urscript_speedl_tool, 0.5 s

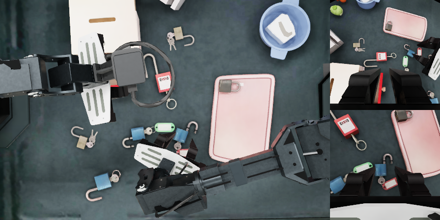R 36 808 -87, 33 85 42, 92 -18 -36, 39. L -73 660 39, 53 85 1, 16 -8 -98, 16. Camera 869, 0 100 -2, 100 0 0

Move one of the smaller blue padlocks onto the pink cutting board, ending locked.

speedl(in_tool([-0.014, -0.006, 0.023, 0.29, -0.81, -0.05]), a=5) # right
rq_move(17) # right
speedl(in_tool([0.000, 0.000, 0.000, 0.00, 0.00, 0.00]), a=5) # left
rq_move(180) # left
